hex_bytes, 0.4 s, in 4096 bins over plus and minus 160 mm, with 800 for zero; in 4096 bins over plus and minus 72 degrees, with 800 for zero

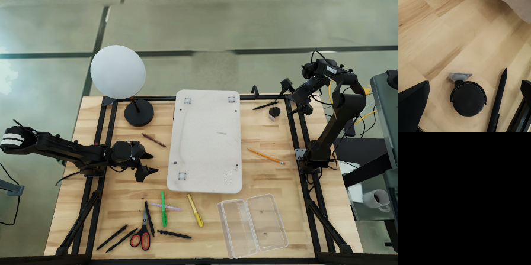R 370 924 583, -64 73 -23, -62 -31 72, 80. L -217 991 335, 78 62 10, -39 35 85, 80. Camera 1023, -1 90 44, 100 1 0

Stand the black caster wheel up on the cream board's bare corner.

7177E27E37F57D379A000800800800800800800000
